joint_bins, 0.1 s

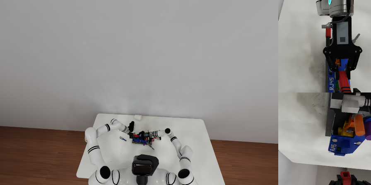R joints 44 106 -111 -46 108 60 81, 373 50 163, 5 87 -50, -100 0 -9, 20. L joints -65 -69 150 78 69 51 237, 372 96 185, 11 -35 -93, -99 5 -13, 35. Camera -51 22 1338, 66 3 -75, 4 -100 0

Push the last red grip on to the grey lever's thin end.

128 128 128 128 128 128 128 0 128 128 128 128 128 128 128 149
